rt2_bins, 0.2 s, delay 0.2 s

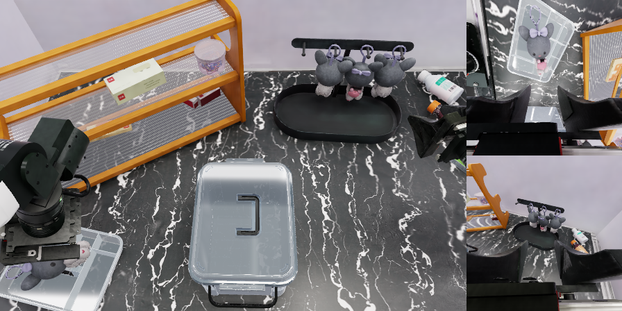R 421 -289 215, 94 33 3, 33 -94 1, 57. L 222 313 139, 4 39 -92, 97 22 14, 57. Camera 4 0 705, 56 7 -83, 4 -100 -6

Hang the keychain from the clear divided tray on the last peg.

0 128 128 128 128 128 128 96 129 131 124 127 129 130 98
